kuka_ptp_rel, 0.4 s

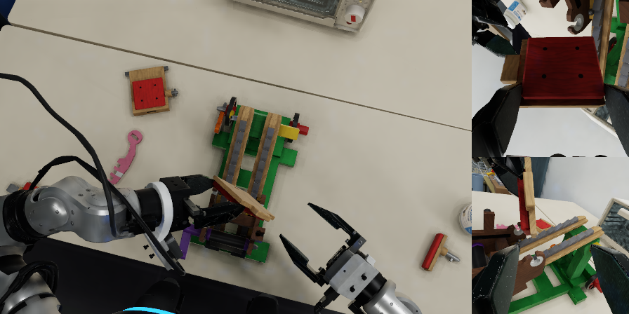R joints -47 -105 81 -27 61 -55 15, 233 -111 181, 51 86 -5, 84 -48 25, 55. L joints -64 66 -26 -33 25 -35 -49, 245 1 198, 41 -75 -52, 46 66 -59, 66. Camera 143 -40 808, 25 6 -97, 23 -97 0

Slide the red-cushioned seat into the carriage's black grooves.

R: PTP_REL {A1 -0.03, A2 -0.01, A3 -0.03, A4 -0.19, A5 -0.07, A6 0.18, A7 0.13}
R: GRIP(54.5)
L: PTP_REL {A1 -0.62, A2 -0.10, A3 -0.58, A4 -1.59, A5 1.40, A6 -0.51, A7 -0.84}
L: GRIP(25.3)
